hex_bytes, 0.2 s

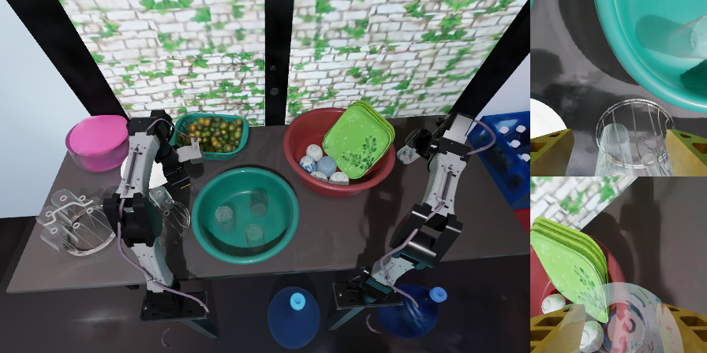R 483 716 612, 13 68 72, 80 36 -48, 53. L -296 773 552, 18 98 8, 38 1 -93, 69. Camera 995, -2 82 57, 100 3 0

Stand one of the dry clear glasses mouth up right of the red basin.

8B48BF8F87A780F761DE77147D47E984B72C803443
